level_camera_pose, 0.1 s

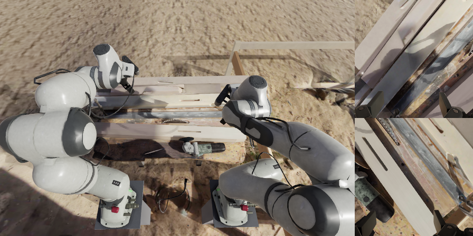R 271 866 551, -10 98 19, 60 -10 80, 88. L -278 842 725, 8 97 24, 67 13 -73, 87. Camera 1109, 1 85 53, 100 -1 0
R568716388490598519560490580088 L430711431508597524567513427087

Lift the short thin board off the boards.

R564725389492599512541492591088 L436719444508598516551510414082
